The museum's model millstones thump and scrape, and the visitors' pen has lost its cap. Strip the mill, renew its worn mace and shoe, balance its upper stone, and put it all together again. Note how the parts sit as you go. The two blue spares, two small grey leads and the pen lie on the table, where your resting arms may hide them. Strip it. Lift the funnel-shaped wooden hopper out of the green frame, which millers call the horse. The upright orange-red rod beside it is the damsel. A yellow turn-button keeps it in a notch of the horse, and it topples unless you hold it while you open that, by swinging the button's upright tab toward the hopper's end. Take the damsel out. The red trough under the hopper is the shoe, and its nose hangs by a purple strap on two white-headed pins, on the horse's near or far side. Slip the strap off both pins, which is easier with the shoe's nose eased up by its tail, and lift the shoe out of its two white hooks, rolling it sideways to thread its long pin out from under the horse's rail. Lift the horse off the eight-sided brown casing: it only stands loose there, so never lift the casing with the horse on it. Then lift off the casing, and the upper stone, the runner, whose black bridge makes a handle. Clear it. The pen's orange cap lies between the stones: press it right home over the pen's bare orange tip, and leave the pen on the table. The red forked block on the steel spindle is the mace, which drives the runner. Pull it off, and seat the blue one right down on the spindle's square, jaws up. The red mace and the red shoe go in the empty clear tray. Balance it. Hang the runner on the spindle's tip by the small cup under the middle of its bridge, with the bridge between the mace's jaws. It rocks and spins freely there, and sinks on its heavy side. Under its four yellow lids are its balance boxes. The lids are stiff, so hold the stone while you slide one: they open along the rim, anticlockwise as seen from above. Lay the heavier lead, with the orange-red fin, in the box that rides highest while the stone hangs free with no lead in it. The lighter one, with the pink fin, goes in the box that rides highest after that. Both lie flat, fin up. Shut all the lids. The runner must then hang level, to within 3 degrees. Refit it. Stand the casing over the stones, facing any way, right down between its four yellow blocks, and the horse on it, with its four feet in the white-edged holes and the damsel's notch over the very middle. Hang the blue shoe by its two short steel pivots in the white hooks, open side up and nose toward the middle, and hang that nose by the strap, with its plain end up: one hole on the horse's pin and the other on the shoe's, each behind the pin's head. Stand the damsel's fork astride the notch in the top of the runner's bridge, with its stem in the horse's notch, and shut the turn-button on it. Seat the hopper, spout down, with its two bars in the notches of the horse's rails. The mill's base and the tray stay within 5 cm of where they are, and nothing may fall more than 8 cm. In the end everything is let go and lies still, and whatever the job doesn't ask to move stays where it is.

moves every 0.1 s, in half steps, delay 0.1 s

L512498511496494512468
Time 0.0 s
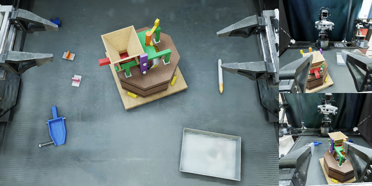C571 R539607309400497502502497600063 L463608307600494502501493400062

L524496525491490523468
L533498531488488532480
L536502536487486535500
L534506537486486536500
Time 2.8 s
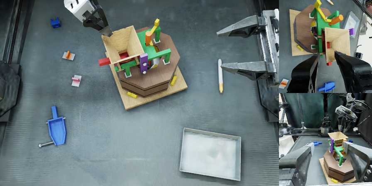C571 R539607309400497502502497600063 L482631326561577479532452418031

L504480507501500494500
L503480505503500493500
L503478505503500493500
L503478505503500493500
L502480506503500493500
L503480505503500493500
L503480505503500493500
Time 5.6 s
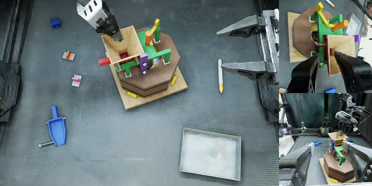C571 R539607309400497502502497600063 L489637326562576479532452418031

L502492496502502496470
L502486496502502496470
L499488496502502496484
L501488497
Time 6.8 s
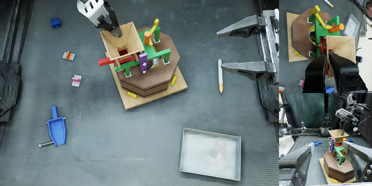C571 R539607309400497502502497600063 L489632326561576479532452419002

L463436563504488492499
L459458573506484494499
L457476569504484495499
L453490570504486495499
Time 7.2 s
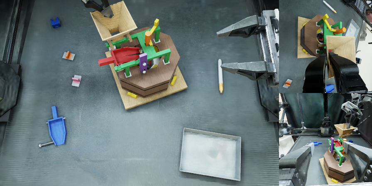C571 R539607309400497502502497600063 L484626336563576484538452421002

L463492549502490496499
L463498549502490496499
L462504552501488494499
L456510563501486494499
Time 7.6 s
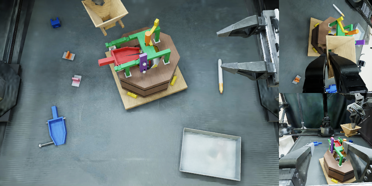C571 R539607309400497502502497600063 L478628346564576488543452424002

L466502549502488496499
L469510547502488496499
L469522547502490496499
L461534557502488496499
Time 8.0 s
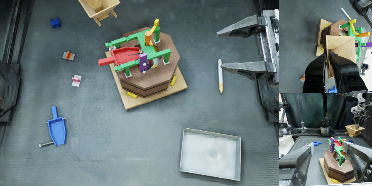C571 R539607309400497502502497600063 L472632355565576493548452427002

L471520546502490496499
L474526541502490496499
L474536541502490496499
L470544549502488496499
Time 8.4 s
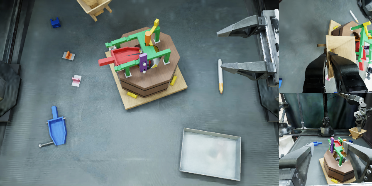C571 R539607309400497502502497600063 L467639363565576497552452430002

L475530538501490497499
L477530537501490497499
L474538541503490498499
L467548551503488498499
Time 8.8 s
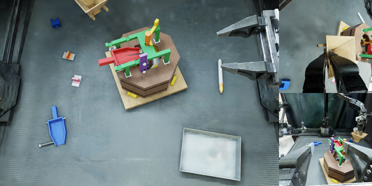C571 R539607309400497502502497600063 L463647370565576500556452433002

L473530539503492498499
L476530535501492497499
L475538538502490496499
L469546544502488496499
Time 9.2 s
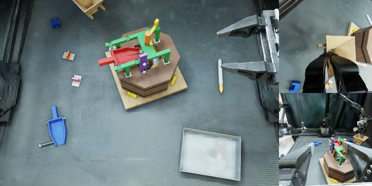C571 R539607309400497502502497600063 L459656377565576503559452435002

L477528534502490496499
L486526522501494497499
L493528512
L494530509
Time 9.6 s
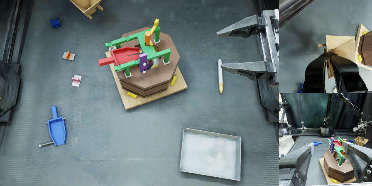C571 R539607309400497502502497600063 L456664382565576506562452438002

L494526506
L494518506
L496508505
L496504505
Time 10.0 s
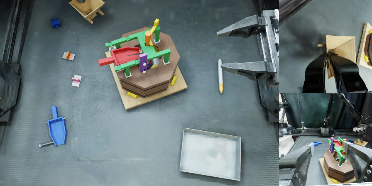C571 R539607309400497502502497600063 L455670383565576506562452438002

L498504504
L499504503
L499504503
L499504503503498498499
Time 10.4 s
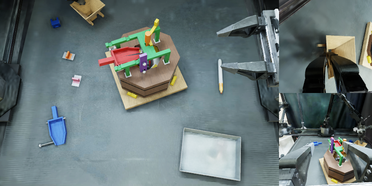C571 R539607309400497502502497600063 L455673383565576506562452438002

L498498504
L497494502
L497494502
L498494501
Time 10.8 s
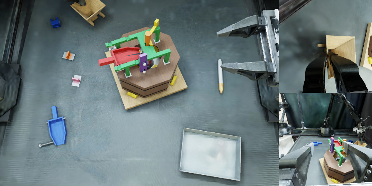C571 R539607309400497502502497600063 L455674383565575507563451439002

L497494499
L498494501
L497494499
L499494498
L497494499
R488504515509506489463 L499482506
R478508529518512476463 L501470512508500497498
R471510539519516468476 L501470512508500497526
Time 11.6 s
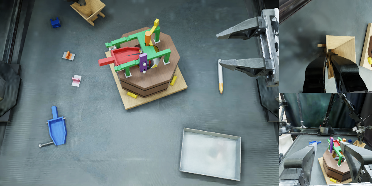C571 R538608310400501503503493600040 L455674383565576507563451440002

R471512543520516465494 L502472511508500497526
R470516542518512462500 L502472511508500497519
R472512540518510462500 L502472511507500496500
R470514542517506460500 L504472509507500496500
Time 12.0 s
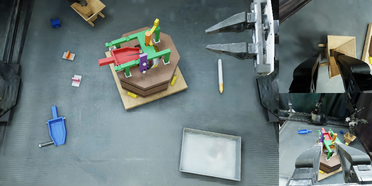C571 R533610317403521511507480598026 L455674384564576507563452439027

R473514542516504458500 L504472509507500496500
R471512543511500459500 L484456506505500497500
R473510542507496460500 L466440499
R471510543503490462500 L466420489513500498506
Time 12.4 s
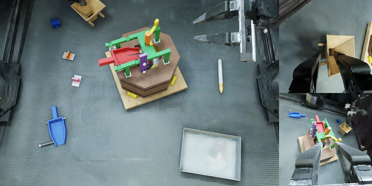C571 R528613324411543515501468595026 L454672383565576507563452438027

R470512542499486462500 L477410479522500500506
R482504527496492476500 L494430480519502499500
R485502524492488481500 L514438471523504499500
R479502523494480480500 L531438463531504499500
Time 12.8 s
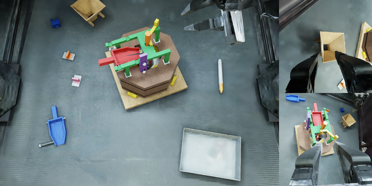C571 R523616330421561510487468594026 L450662381564576513563458435033

R484504527493486483500 L531440467531504499500
R483502526491482487500 L534438465531504496500
R481504522489476488500 L535434462533504492500
R484502523488480489500 L531440467529504493500
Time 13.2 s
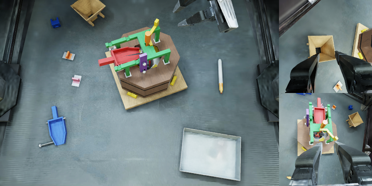C571 R519618335429570498471473592026 L455654376564573524562469428033

R486502522487480492500 L533438463529504490500
R483504518487474494500 L533436463531502489500
R488506518487478494500 L533438463528504488500
R488506518484478498500 L537436461527506487500
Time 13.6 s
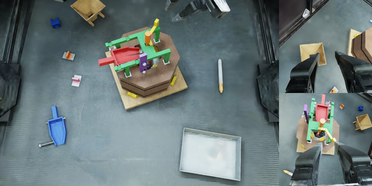C571 R516621339435574483456482588026 L461645370568564534559479422033

R486510514483476499500 L536434460528506484500
R488510515483478499500 L532436462527504482500
R489512517484478501500 L536440457524506482500
R487512513482476505500 L539440455524506479500
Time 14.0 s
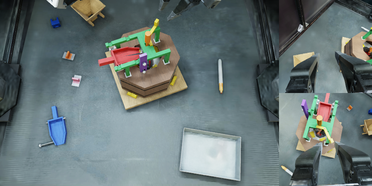C571 R513626343441574468444491582026 L468636364574553541555486418033

R488512515482478505500 L539444455523506480500
R494500506488488503500 L545456448521506481500
R500488500493496504500 L549466443519506482500
R502480496 L551472440518508481500
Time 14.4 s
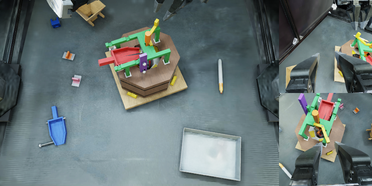C571 R511631345445570455436498577026 L476629356581539544551490414033

R503478493 L553488438515508483500
R503480498 L553498438517508486500
R503480498 L553502438517508486500
R503480498 L554502437514508486500
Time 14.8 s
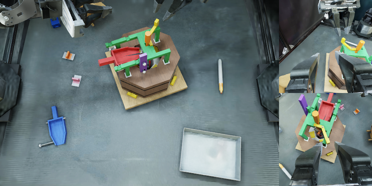C571 R511631345444570455436498576026 L485628345586528543546493412033

R504478495 L554500440516508484500
R505478497 L553496446513506484500
R505480497 L538492460511504488500
R503482498 L533488466508504487500
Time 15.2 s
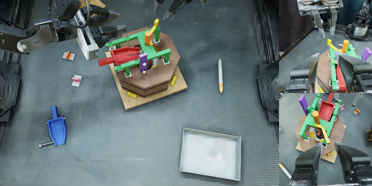C571 R511630345444569454436499576026 L494631335589519541542497409033

R503482498 L531488470508504487500
R503484498 L531488470508504487500
R503484498 L526486473507504488500
R501484497 L520484479505502489500
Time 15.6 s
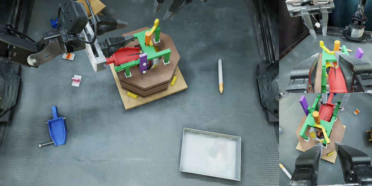C571 R511630345444569454435499576026 L499632330590514540541499409033

R501484497 L517484482505502489500
R502484496 L517484482503502491500
R502484496 L516484484503502491500
R502484496 L516482484503502491500
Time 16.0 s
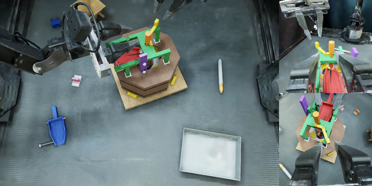C571 R511630345444569454435499576026 L501633327591511540540500408033

R502486496 L516482484503504491500
R502484496 L511482488503502493500
R501490497 L507480493501502494500
R502492499 L504478495501502494500
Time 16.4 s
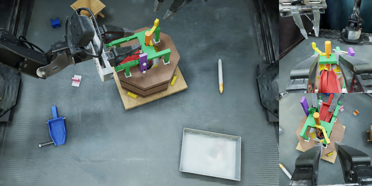C571 R511629345444569454435498576026 L503634326591509539540500408033

R502492499 L503478498501502494500
R501492497 L503480498
R501492497 L503480501
R502492499 L502480499
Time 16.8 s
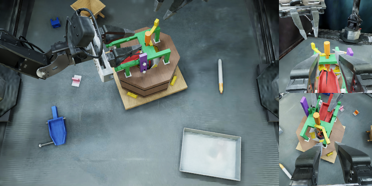C571 R511629345444569454435498576026 L503633325592508539539501408033

R501492497 L502480499
R502492499 L503480498
R502492499 L502484499
R502492499 L501482502
R502492499 L502482499
R502492499 L502482499
R502494499 L503482501
R500496500 L502482499
R502496499 L501482502
R501496502 L503482501
R500496500 L503482501
R501496497 L502482499
R500496500 L502482499
L502482499
R500496500 L500482500
R502496499 L500482500
R500496500 L503482501
L500482500
R498514494499498498500 L519486511
R496530486 L539488519
R493536486 L544494523
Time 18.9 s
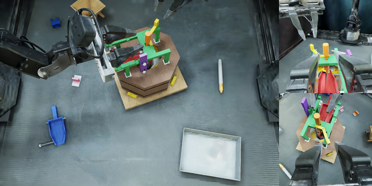C571 R511629345443569455435497576026 L505633325592508538538500408033

R493542483497498495500 L542494523
R494542480497498495500 L526490514
R494542480497498495500 L512488507
R496534483497498495500 L503486505501498497467
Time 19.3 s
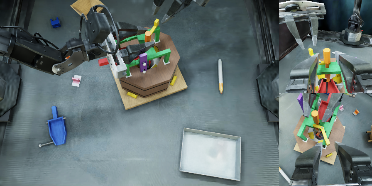C571 R510633344443569455436496576026 L511634328592508538538500408033

R499524484497498495500 L503484505501498497467
R500520486497498495500 L502486503501500497481
R503520486495498496500 L504486502502500496487
R504518488495498496500 L502486503502500496487
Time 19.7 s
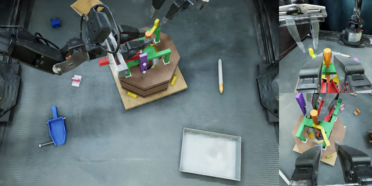C571 R509634344443569455435496576026 L511634328592508538539500408014

R502516489 L502484506502500496487
R503516491 L502484503
R502518489 L501486504
R501518490 L501484504
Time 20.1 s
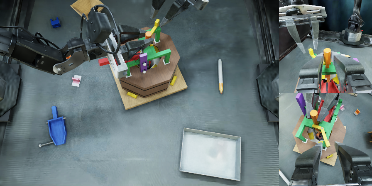C571 R509634344443569455435497576026 L511634328592508538538501408014

R503516491 L501486504
R502516489 L501486504
R502516489 L501486504
R502516489498498497490 L501486504
R502518489498498497490 L501486504
R502516489498498497494 L501486504
R502514489 L501486504
R502514489497498495500 L501486504
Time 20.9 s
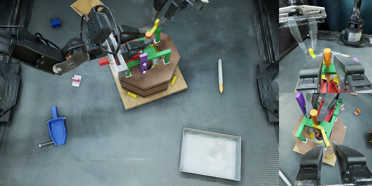C571 R509635343443569455435497576016 L511634328592508538538501408014

R502516489497498495500 L501486504
R502514492 L501486504
R503512491 L501486504
R502510492 L501488504
R502512492 L501488504
R491508497504484499500 L499488503
R478504503510472501500 L499488503
R469500504514464503500 L501490502
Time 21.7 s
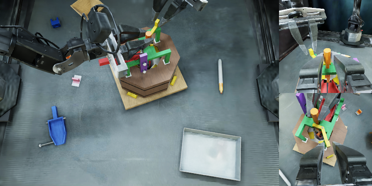C571 R509636343446569453432496573016 L511634328592507538538501408014

R468500502514460503500 L501490502
R468502499512460504500 L501494502
R468502495512460504500 L501492502
R467500491513462506500 L501492502
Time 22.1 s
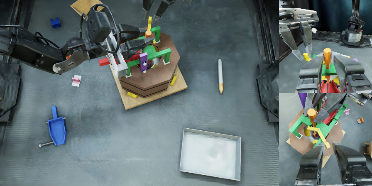C571 R504635344455572447417489555016 L511633328592507538538501408014

R468500488513462506500 L500492500
R469500482513462508500 L501492502
R471500478511460509500 L501494502
R473498474511460509500 L500494500
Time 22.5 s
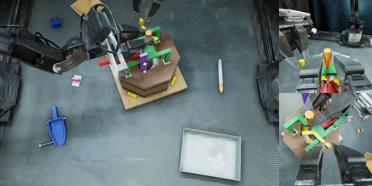C571 R499636343465574443408482533016 L511633328592507538538501408014

R475500473510460508500 L501492502
R476500468509460506500 L499494503
R481500464506460506500 L500492500
R492498484504484502509 L500494500
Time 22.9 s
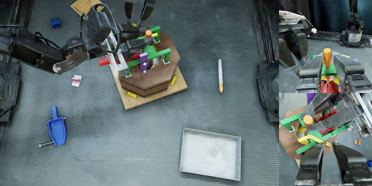C571 R495636339475576439403476509016 L511633328592507538538501408014

R503498501502506499509 L500494500
R506488508502512499506 L500494500
R507480510500508500500 L500494500
R505472511 L500492500
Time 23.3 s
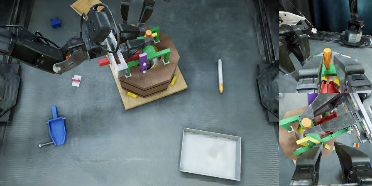C571 R494636338476576439403475507025 L511633328592507538538501408014

R504472509 L500494500
R503470508
R503472508
R503468508
